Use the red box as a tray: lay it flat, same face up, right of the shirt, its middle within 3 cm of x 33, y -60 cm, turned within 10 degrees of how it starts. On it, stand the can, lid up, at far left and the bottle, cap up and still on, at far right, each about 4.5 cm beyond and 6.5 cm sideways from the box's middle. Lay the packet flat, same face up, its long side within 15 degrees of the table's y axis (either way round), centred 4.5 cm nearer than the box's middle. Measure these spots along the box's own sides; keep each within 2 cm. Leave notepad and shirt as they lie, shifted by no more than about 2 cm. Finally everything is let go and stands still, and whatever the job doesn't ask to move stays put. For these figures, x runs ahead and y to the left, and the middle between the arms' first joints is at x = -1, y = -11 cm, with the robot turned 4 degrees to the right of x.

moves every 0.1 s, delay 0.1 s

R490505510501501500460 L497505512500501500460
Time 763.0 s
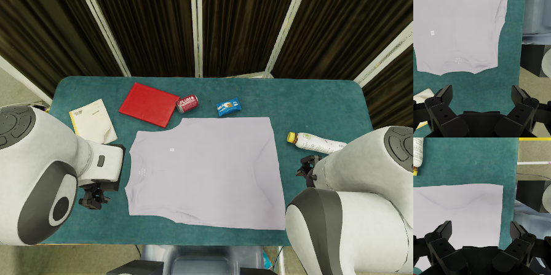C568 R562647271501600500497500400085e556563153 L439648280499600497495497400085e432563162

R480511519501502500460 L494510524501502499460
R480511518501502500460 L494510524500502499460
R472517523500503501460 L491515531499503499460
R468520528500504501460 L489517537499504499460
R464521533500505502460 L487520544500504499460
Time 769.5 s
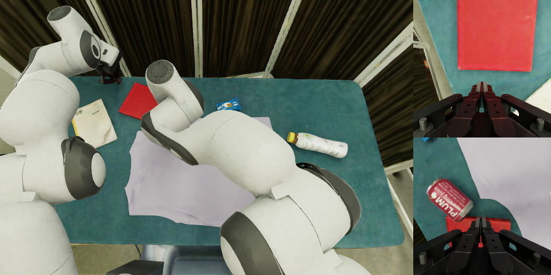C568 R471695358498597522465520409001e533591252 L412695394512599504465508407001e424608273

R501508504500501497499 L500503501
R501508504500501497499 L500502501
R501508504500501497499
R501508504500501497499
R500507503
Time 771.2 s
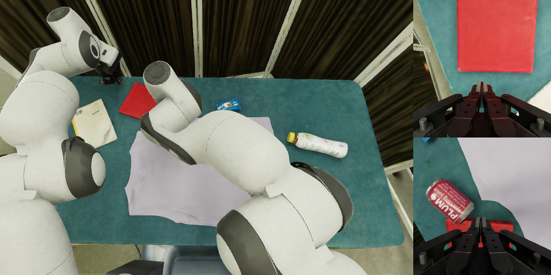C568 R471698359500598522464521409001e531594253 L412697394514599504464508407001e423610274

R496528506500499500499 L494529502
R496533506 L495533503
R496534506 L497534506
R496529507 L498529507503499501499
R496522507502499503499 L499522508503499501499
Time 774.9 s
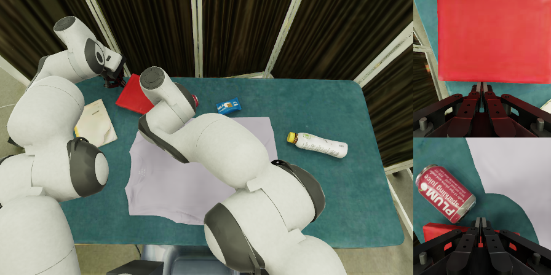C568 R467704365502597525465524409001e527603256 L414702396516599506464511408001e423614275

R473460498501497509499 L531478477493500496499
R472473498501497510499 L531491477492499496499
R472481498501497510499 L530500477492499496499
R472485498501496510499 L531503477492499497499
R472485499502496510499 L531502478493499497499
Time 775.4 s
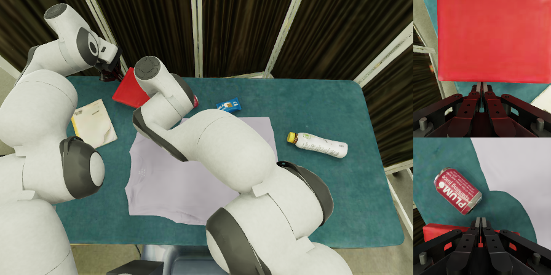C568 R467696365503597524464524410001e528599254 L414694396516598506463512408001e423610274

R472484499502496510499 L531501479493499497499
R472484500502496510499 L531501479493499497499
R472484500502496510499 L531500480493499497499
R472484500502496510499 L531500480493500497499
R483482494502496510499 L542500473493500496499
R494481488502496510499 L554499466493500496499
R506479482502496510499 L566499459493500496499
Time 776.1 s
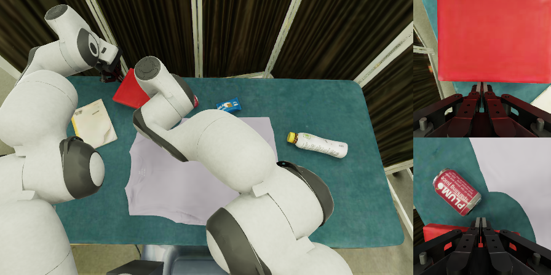C568 R468697364504597524464523410001e528598254 L415695395517598505463511408001e423609274

R501478485503496511499 L561497463494499497499
R505476482504496511499 L565496459494499497499
R505476479504496511499 L565496456494499497499
R509477475504496511499 L569498451494499496499
R500478480504496511499 L560499455494499497499
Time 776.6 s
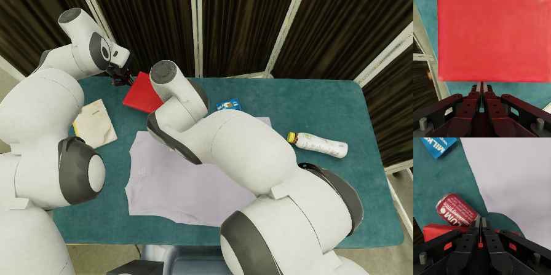C568 R480697359504597522464522409001e534590251 L426694390518598504463510408001e427601271

R502478479505496511499 L562499453494499497499
R503478478505496511499 L563499453495499497499
R508479476505496511499 L568499450495499496499
R500479481505496511499 L560499455495499496499
R503479480505496510499 L562498453495499497499
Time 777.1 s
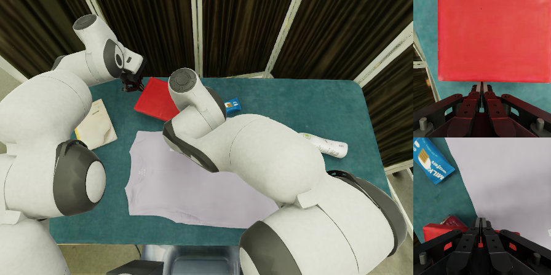C568 R492696352504597522464522409001e539582246 L438694383519598503463509408001e431594267

R503479480505496510499 L562498452495499497499
R507480477505496510499 L567498449495499497499
R499480483506496510499 L559498454495499497499
R502480482506497510499 L561498452496499497499
R502480482506497510499 L561498452496498497499
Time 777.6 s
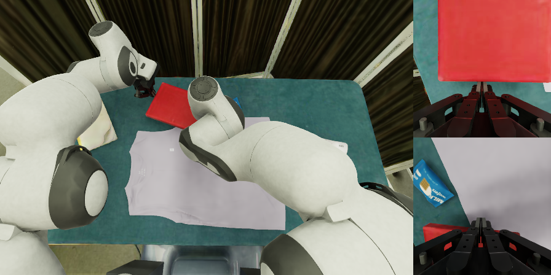C568 R505696345503598521464521409001e545575241 L451694376519598501463509408001e436588263

R507480479506497510499 L566499449496498497499
R499480484506496509499 L558498453496499497499
R502480483506496509499 L560498452496499497499
R502480482507497509499 L560498451496499497499
R506481480507497509499 L565498449496499497499
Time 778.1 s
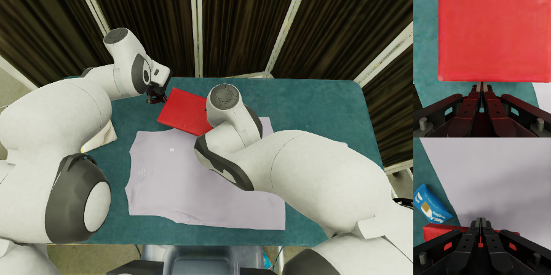C568 R515696339502598521464520409001e549571236 L462694370520598501463509408001e439584260

R498481485507497508499 L557498454496499498499
R501481483507497508499 L559498452496499498499
R502481483507497508499 L559498451497499498499
R507482481507497508499 L564498448497498497499
R499482486507497507499 L556498453497498497499
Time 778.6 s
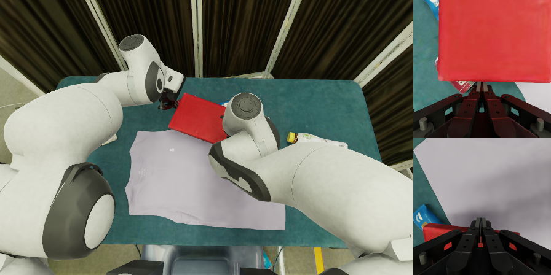C568 R527696332501598520464520409001e553567231 L473694364521598500463508408001e442581257

R502482485507497506499 L558497452497499497499
R503482484508497506499 L558497451497499498499
R508483481508497506499 L563497449497499498499
R500483486508497506499 L555497453497499498499
R503484485507497505499 L557497452497499498499
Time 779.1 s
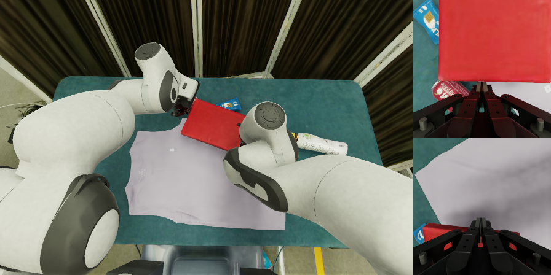C568 R539696325501598520464519409001e557563225 L485694357522598500463509408001e445578254

R504484485507497505499 L558497451497498498499
R509485482507497505499 L562497449497498498499
R501485487508497505499 L554497454497498498499
R504485486508497504499 L557496453498499497499
R505486485507497503499 L558496452498499497499
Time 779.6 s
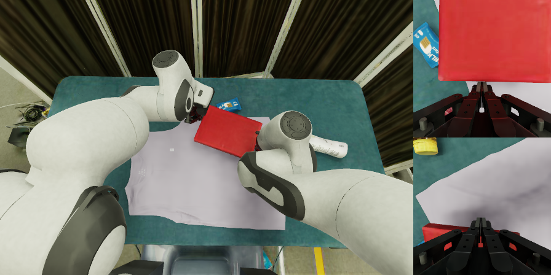C568 R551695319499598519464518408002e559561220 L497694350523597499463508407001e449577251

R510487482507497503499 L562496449498499497499
R502487487507498503499 L554496453498498498499
R505487485507498502499 L556496452498498498499
R506488484507498502499 L558496451498498498499
R512489481506497502499 L563495449498499497499
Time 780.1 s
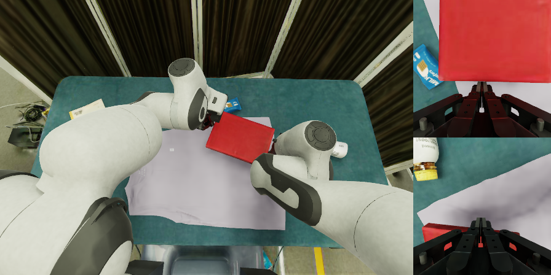C568 R563695312497598519464517408002e561559214 L509695343524597499463508407001e452576249

R504489486506497501499 L555495453498499497499
R507489485506498501499 L557495452498499497499
R508490484506498501499 L558495452498498497499
R514490481506498501499 L564495449498498497499
R506490486505498500499 L556495453499498498499
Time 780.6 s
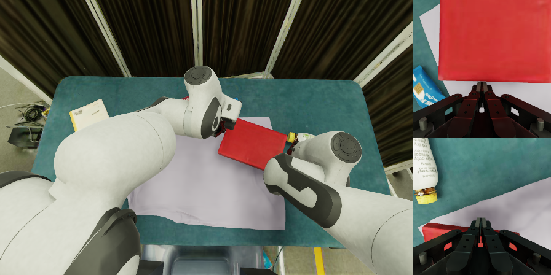C568 R573695306496598520464517408002e561558211 L520695337525597498463508407001e455575247

R508491484505498500499 L558494451499498497499
R508491483505497500499 L558495451499498497499
R512492479504497501499 L563494448498498497499
R504492484504498501499 L554494453498499498499
R506492482503498501499 L557494453
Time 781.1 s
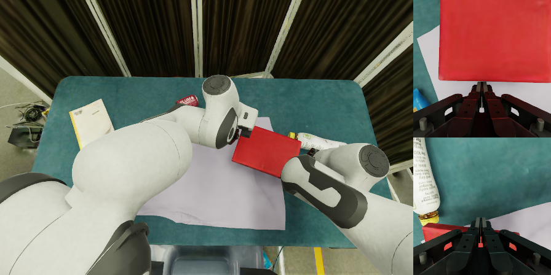C568 R588695298496598521464518408002e563557207 L533695329526597498464508407001e460575245

R506493482503498501499 L558495453499499497499
R510493478503497502499 L563495451499499497499
R514493475503498502499 L568495449500499497499
R503493481502498502499 L557496456
R501493481502498503499 L556497458
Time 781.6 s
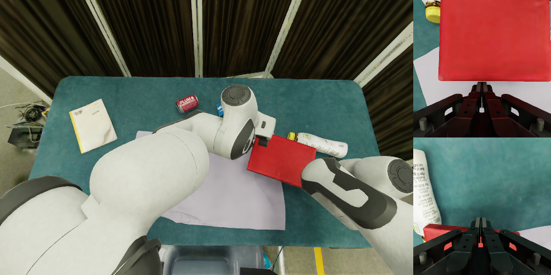C568 R599695292497598522464519409002e565556205 L544694322527596498465508407001e463575243

R501493481502497503499 L557498458
R505493477502497504499 L563498457500500497499
R509494475501497504499 L568499455
R511494474501497504499 L571500455
R512495475502497505499 L571500455
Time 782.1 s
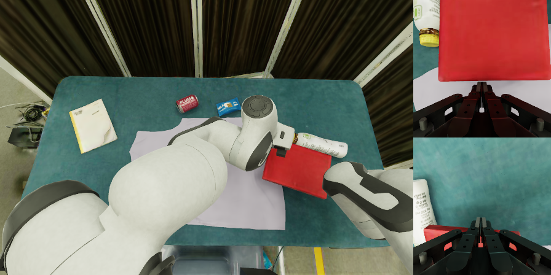C568 R612696284497598522464519409002e567556203 L557693313528596497465508407001e468576241

R510495478502497505499 L569500457
R510495480502498505499 L569500458
R510496482502498505499 L569499459501499497499
R508497484502497506499 L568499459501499497499
R509500484502497506499 L568501459501499497499
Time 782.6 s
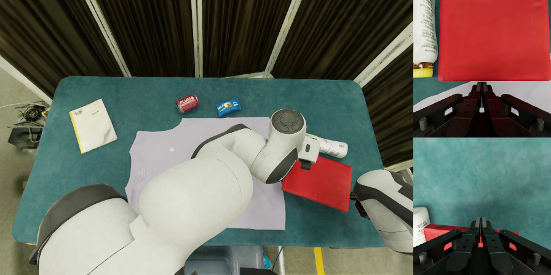C568 R629695273497598522464520409002e570556201 L574693303528596497465507407001e475580239

R509504485502497506499 L568503458
R503507489502497507499 L562503462
R499515492501497507499 L558509464
R494520495501497507499 L554512466
R486519499501497507499 L546510471
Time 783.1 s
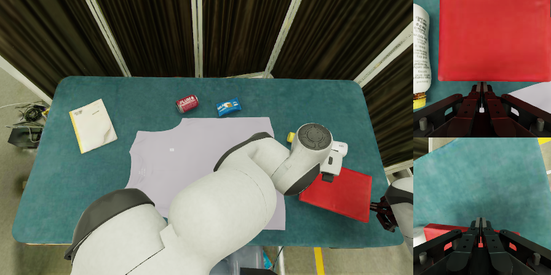C568 R642695266497597523464520409002e574557202 L587695296528596497465508407001e481584238

R480523503502497507499 L540513474501500497499
R475524506502498507499 L536513477501500497499
R472524507502498507499 L533513479501500496499
R471523507502498506499 L533511479501499496499
R471518507502498506499 L532506479502499495499
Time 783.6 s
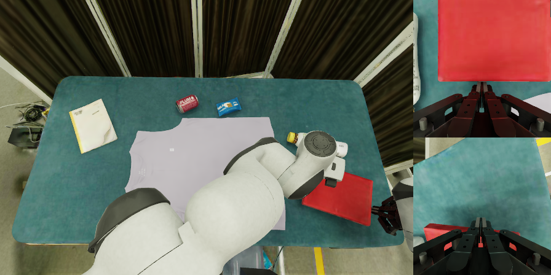C568 R646702264495597523464520409002e579560208 L591702293527596496464506407001e486589239

R470515508502498505499 L532503479502499495499
R470514509502498504499 L531501479502499495499
R469514509502498504499 L530501479502500496499
R469515509502498504499 L529502479502500496499
R468516509502498505499 L529503479502500496499
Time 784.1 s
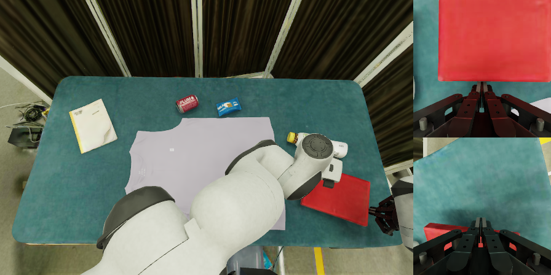C568 R646706264495597523464519409002e581561212 L591706293527596496465506407001e487591240

R468513508502498505499 L530501479502500495499
R469510508502499505499 L530498479502500495499
R469507508502499504499 L530495479502500495499
R469505508502499504499 L530493479502500495499
R469504507503498504499 L530493479502500495499
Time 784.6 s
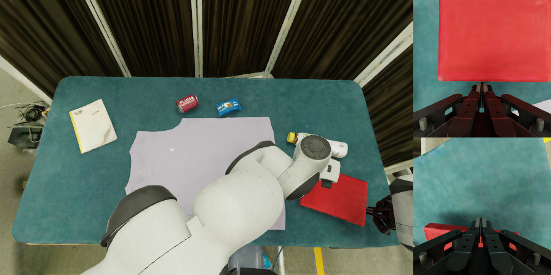C568 R646708264494597522465519408002e582562214 L591709293527596496465506407001e488592241

R468504507503499504499 L530493478502500495499
R468504507502499504499 L529493478502500495499
R468504507502499504499 L529493478502500496499
R468504507502498505499 L529493478502500496499
R467510504502499505499 L529498477502501496499
R466515502502500505499 L529502476502502496499
R466518503502500505499 L529505476502502496499
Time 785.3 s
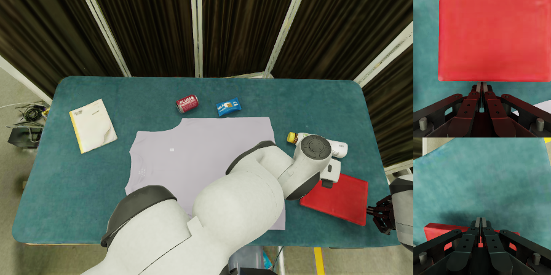C568 R646708264495597523464520409002e582563215 L591709294527596496465506407001e488593241

R467520504502500505499 L529506477502501496499
R467517505502499504499 L530505478502501495499
R468515507502499504499 L530503478502501495499
R469512508502498504499 L530502479502501495499
R469511508502498505499 L530502479502501495499
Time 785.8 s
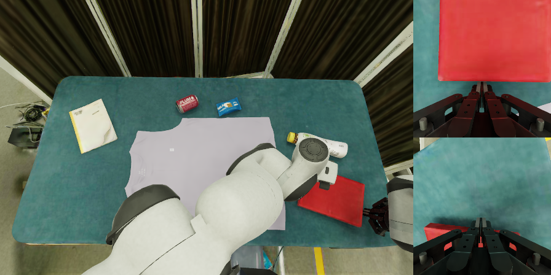C568 R646713263495597523463520409002e584564218 L591713293526596496465505407001e489595241

R469510507502499505499 L531501479502501495499
R468511507502499505499 L531501479502502495499
R468511507502499505499 L530501479503502495499
R468511507502499504499 L530500479503502495499
R475510504502499503499 L524500483503501496499
